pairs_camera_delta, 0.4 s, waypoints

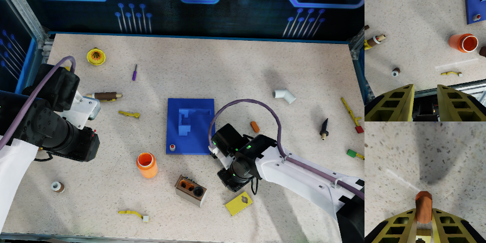R 147 166 810, -3 40 92, 81 -53 26, 16. L -220 58 623, 4 28 96, 97 22 -11, 26. Camera 826, 1 -43 -90

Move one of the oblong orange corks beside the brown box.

R: position x=+3 y=+5 z=+9 rotation rx=-1.1 ry=+1.0 rz=-0.5 grip=-16 | L: rotation rx=-0.1 ry=+0.0 rz=+0.0 grip=-1
